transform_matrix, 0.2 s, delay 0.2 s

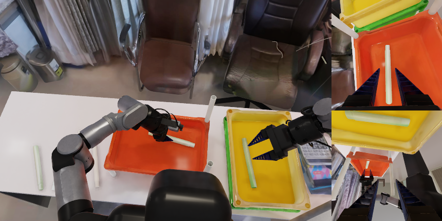R 343 -290 317, -16 63 -76, -97 -24 0, 51. L 454 15 169, -1 -59 -81, -96 24 -16, 47. Camera 7 2 1204, 48 5 -87, 8 -100 -1
right matrix: 0.184 -0.970 -0.156 0.343 -0.741 -0.241 0.627 -0.290 -0.646 0.000 -0.763 0.317; gripper: 0.051
left matrix: -0.287 -0.958 -0.007 0.454 -0.775 0.237 -0.585 0.015 0.562 -0.163 -0.811 0.169; gripper: 0.047

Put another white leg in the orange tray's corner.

right matrix: 0.184 -0.971 -0.154 0.344 -0.741 -0.240 0.627 -0.290 -0.645 -0.001 -0.764 0.317; gripper: 0.052
left matrix: -0.280 -0.960 -0.007 0.457 -0.780 0.232 -0.582 0.016 0.560 -0.157 -0.813 0.146; gripper: 0.046
